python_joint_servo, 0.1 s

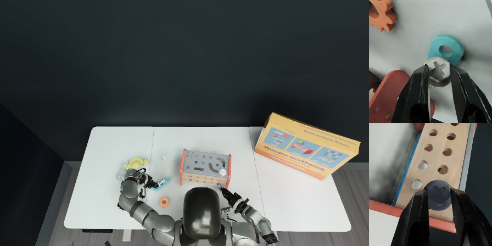R joints 23 -43 0 -33 -56 -27 7, 212 -104 130, 70 64 -30, 19 23 95, 21. L joints -77 72 -107 33 102 -23 60, 264 234 32, 3 -54 -84, 57 70 -43, 20. Camera -118 45 1172, 57 4 -82, 4 -100 -2
right.servo_j([0.394, -0.742, -0.006, -0.580, -0.983, -0.468, 0.121])
right.gripper.move(0.021)
left.servo_j([-1.350, 1.248, -1.870, 0.581, 1.780, -0.401, 1.046])
left.gripper.move(0.020)

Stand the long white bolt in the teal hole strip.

right.gripper.move(0.000)
left.servo_j([-1.370, 1.268, -1.869, 0.551, 1.778, -0.423, 1.039])
left.gripper.move(0.000)
